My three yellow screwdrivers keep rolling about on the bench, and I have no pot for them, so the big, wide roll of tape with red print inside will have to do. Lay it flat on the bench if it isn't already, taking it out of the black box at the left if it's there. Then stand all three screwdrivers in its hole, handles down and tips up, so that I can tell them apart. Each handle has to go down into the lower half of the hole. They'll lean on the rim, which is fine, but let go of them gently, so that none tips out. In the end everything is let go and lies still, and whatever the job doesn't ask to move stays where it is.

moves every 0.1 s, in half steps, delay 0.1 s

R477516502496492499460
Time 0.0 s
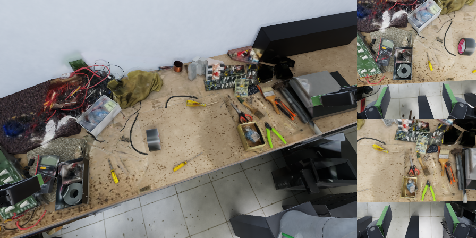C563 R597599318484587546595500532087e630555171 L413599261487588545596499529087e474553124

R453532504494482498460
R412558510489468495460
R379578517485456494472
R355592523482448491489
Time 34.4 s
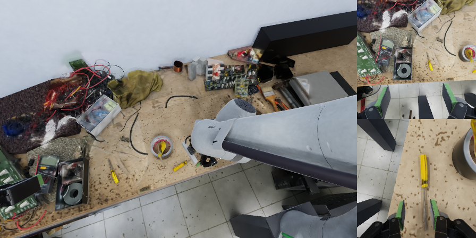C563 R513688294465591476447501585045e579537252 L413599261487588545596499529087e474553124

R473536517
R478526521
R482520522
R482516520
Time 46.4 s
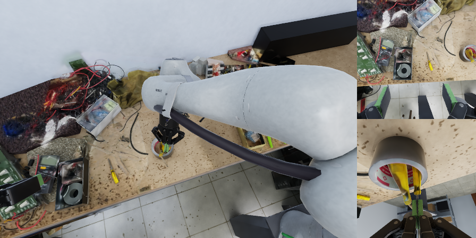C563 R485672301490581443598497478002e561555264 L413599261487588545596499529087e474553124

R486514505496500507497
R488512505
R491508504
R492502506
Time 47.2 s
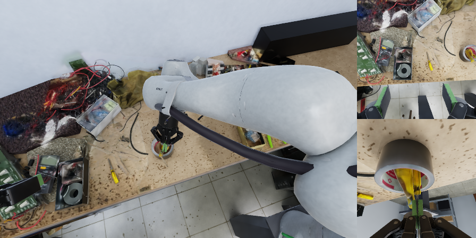C563 R483674302486580442598501478002e560556266 L413599261487588545596499529087e474553124

hold
R503500497
R503500497
R503498497
R502498499
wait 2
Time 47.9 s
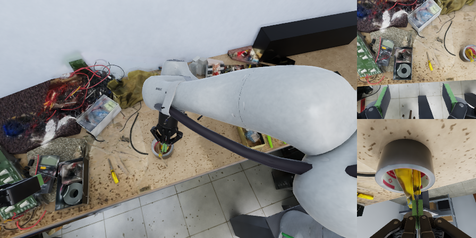C563 R483674302486580441598501478003e560557266 L413599261487588545596499529087e474553124

hold
hold
hold
R502500501501502498514 L505526512494506498460
R502500501501502498514 L508554523490514497460
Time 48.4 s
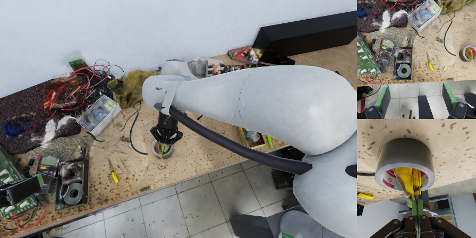C563 R483674302487580441598500478003e560557266 L413599261487588545596499529086e473552125

R505478514501502498514 L516600542480526497460
R509454527 L521638562472536495460
R533426538509496498540 L523666577467542493474
R558406545516492496540 L523680585462544494485
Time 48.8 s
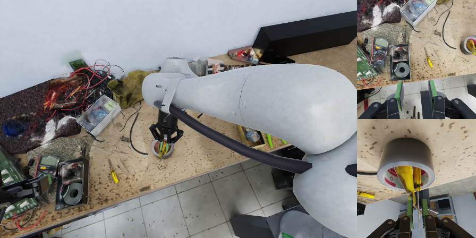C563 R483670305486580441597500477018e562555265 L416613266493592538599501516031e467545133

R605396534529486493540 L520684586462546496500
R640388519538482491540 L518682588461546498500
R668390500543480493540 L513678589464556503500
R680394486547478496530 L513676590466566503500
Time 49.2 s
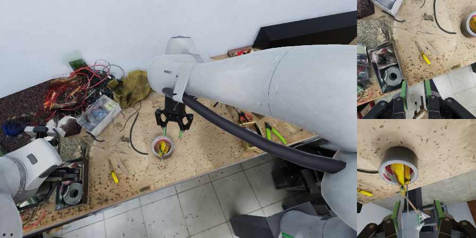C563 R497656314494588453599498485069e571546261 L421639276501598522600501492030e454532158

R682400477550476499518 L508666585474588505500
R681406472551474501505 L506656578482604504500
R678410471551474503500 L499624564494612500500
R675412473550474505500 L495594548501608496500
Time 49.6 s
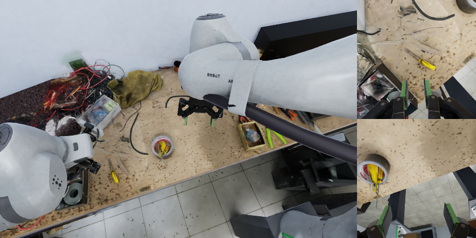C563 R522641316502597474600497495087e592533248 L423662286506599509584500445030e448528187

R624440469537480508500 L492556531503580497500
R621442473537480510500 L492534523508582492500
R627440482541478509500 L493522517509586488500
R599460487533482507500 L497514512508572488500
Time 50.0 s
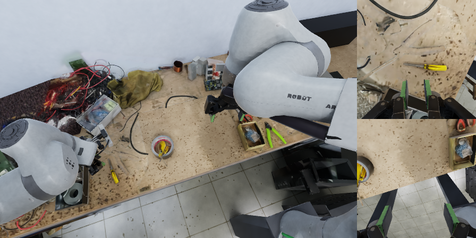C563 R542630316503600492600497504087e615528235 L423670290513599508551500414030e447530201

R609448486537480510500 L494520507504582485500
R622438487543476510500 L492526508503592482500
R641426490551470512500 L489532510499606479500
R653418487555468513500 L486538513498612477500
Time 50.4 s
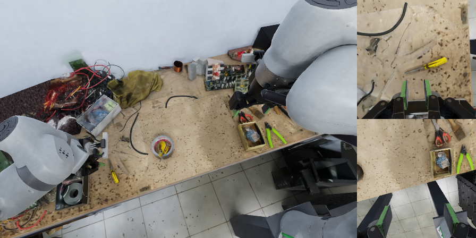C563 R559620318502600508600497509087e633532221 L423671290523597502506500400030e446532207

R658414483555466517500 L488540515494608478500
R655414480557464518500 L491542518493604479500
R640424482554466517500 L491538516492586483500
R623434483552466516500 L489532510490572489500
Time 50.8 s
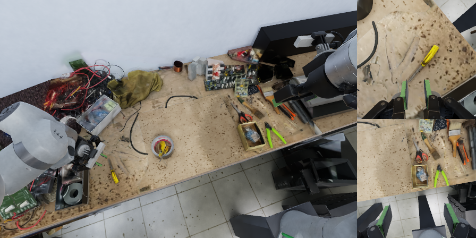C563 R581607320496596527598499518087e649542202 L422674292529595488460501409030e444536216

R585454484542472513500 L488526505490558491500
R553472487535476509500 L487518501491550494500e468528535
R517490490524480504500 L485516500491550494500e438526521
R497504495518484501500 L486516498491552494500
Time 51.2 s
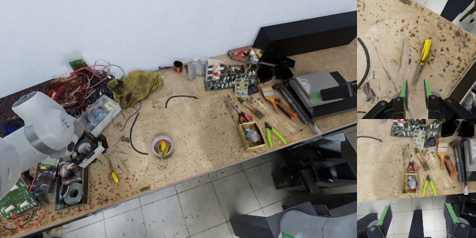C563 R598597318486590542596503526087e659559185 L422678293527593474431499427030e440541223

R486510498513486497500 L484514500492546492500
R485512500511488497500 L483514502492540492500
R487512501511488497500 L487514503494528492500
R487510501511488497500 L493514502495516495500
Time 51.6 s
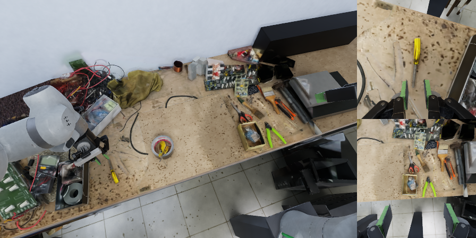C563 R598597318485589543596502528087e660562184 L421679293523591466418499443030e432543224

R488510497509490496500 L496510501497510497500
R493506494506492500500 L497508497496506499500
R496500493506496502500e516522494 L497504495498506499500
R500496494 L495504495
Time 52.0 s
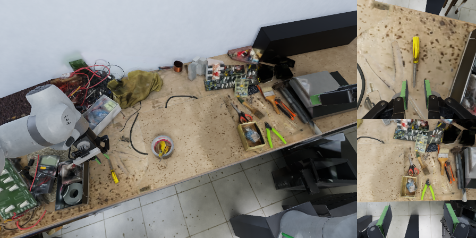C563 R596599318485588546595499532087e661563183 L421680293523591465417500445030e429545224

R501496496 L495504497
L495504497
L496504499
hold
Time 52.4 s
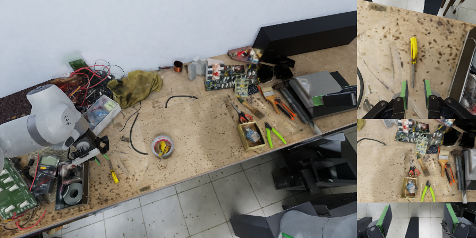C563 R597598317483586547595500533087e662566182 L420680293523591464416500446030e428545224

R497502503
hold
hold
hold
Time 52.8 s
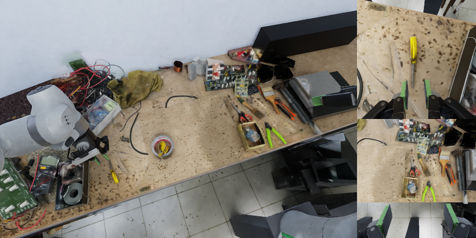C563 R596598317483586547594500533087e662566182 L420680293523591464416500446030e428545225

hold
hold
hold
hold
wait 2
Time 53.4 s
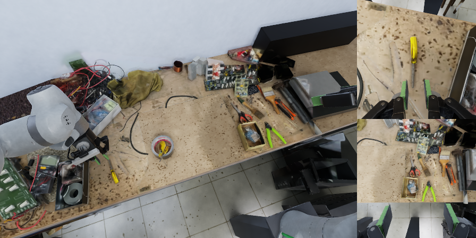C563 R596599317483587547594501533087e662566183 L420680293523591464416500446030e428545225

hold
R501496502
R501494502
R502494501
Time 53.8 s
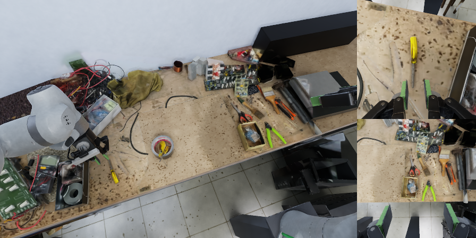C563 R596599318484587547595500532087e662565183 L420680293523591464416500446030e428545225

R500496500
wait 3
L507516496500502500500
L513534491500504500500
L516548488
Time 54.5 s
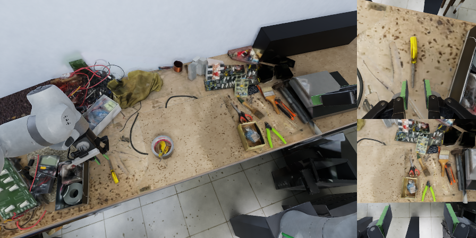C563 R596599318484587547595500532087e662565183 L420681293523591464415500447030e427546225

L520560487500506500500e466522510
L520560487e459524507
L520554489
L513546491
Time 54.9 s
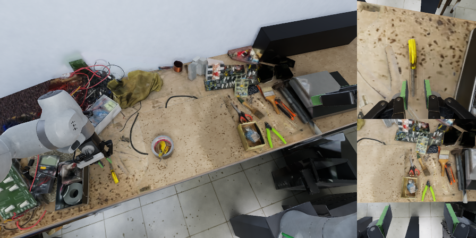C563 R596598318484587547595500532087e662565183 L422686291520590462413499450030e425547226

L509540490
L508528494e469512494
L509518496e473508493
L508512500
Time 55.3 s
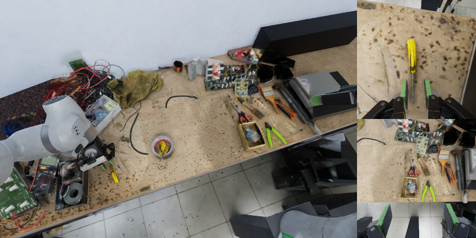C563 R596598318484587547595500532087e662565183 L423691289521590462413499450030e422550227

L506510500
L506510500
L508512500
L509510498
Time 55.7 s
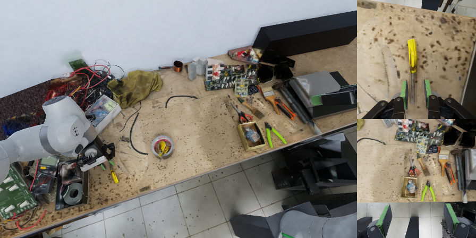C563 R596598318484587547595500532087e662565183 L423691289521590463414499450030e420550226

L505508497
L501504498
hold
hold
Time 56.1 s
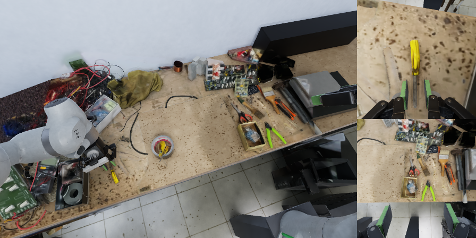C563 R596598318484587547595500532087e662565183 L424692289522590463414500449030e419550226

hold
hold
hold
L500500500500500500470
L500500500500500500470
